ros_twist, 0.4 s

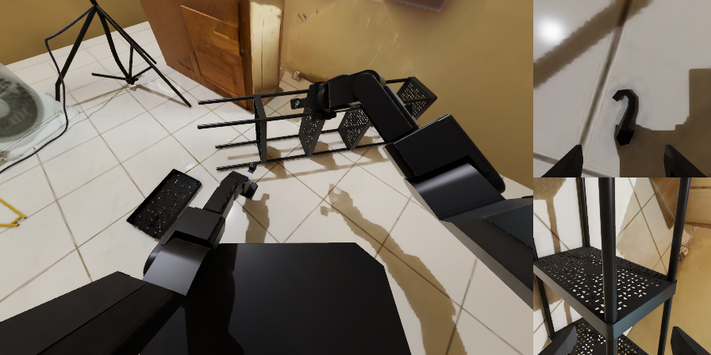R 719 -141 387, 68 13 -72, 71 13 69, 59. L 557 103 61, 23 -11 -97, -44 -90 0, 51. Base. Camera 220 24 765, 50 -1 -87, -1 -100 1

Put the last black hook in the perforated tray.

right_twist: {linear: {x: 0.000, y: 0.000, z: 0.000}, angular: {x: 0.00, y: 0.00, z: 0.00}}
right_gripper: {position: 0.060}
left_twist: {linear: {x: -0.001, y: 0.008, z: -0.022}, angular: {x: 0.02, y: 0.01, z: 0.00}}
left_gripper: {position: 0.052}
cmd_vel: {linear: {x: 0.000, y: 0.000}, angular: {z: 0.000}}
